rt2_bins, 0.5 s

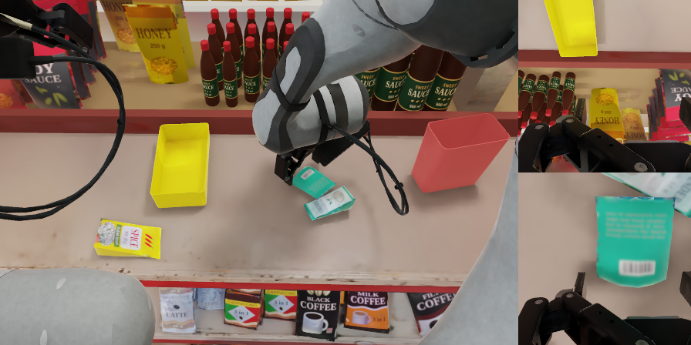R 454 -66 21, 0 -1 -100, -70 72 0, 88. L 343 302 400, 48 3 -88, -3 100 1, 88. Camera -106 3 716, 62 3 -78, 3 -100 -2

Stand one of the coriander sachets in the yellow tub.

0 128 128 119 128 128 128 0 128 128 128 128 128 128 0
